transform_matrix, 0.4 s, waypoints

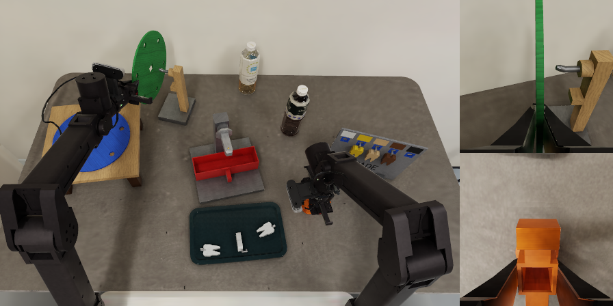R 313 -244 31, -1 0 -100, 98 17 -1, 29. L 598 261 221, 88 -26 -39, -28 -96 0, 5. Camera 1 3 873, 50 -1 -87, 0 -100 1
right matrix: -0.174 0.985 -0.008 0.313 0.985 0.174 0.002 -0.244 0.003 -0.008 -1.000 0.031; gripper: 0.029
left matrix: 0.373 -0.280 0.885 0.598 -0.111 -0.960 -0.257 0.261 0.921 -0.002 -0.389 0.221; gripper: 0.005

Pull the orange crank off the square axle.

right matrix: -0.170 0.985 -0.005 0.313 0.985 0.170 0.002 -0.244 0.002 -0.005 -1.000 0.032; gripper: 0.018
left matrix: 0.372 -0.281 0.884 0.592 -0.108 -0.960 -0.260 0.228 0.922 0.001 -0.388 0.217; gripper: 0.000
